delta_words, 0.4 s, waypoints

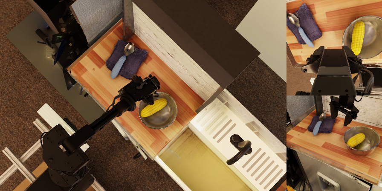R -13 1062 207, -14 98 13, 56 19 -80, 44. Camera 1163, 0 98 18, 100 0 0

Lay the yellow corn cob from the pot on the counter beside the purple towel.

R right 40 down 24 near 37 tipnear 3 cw 1 tipleft 4 open 1
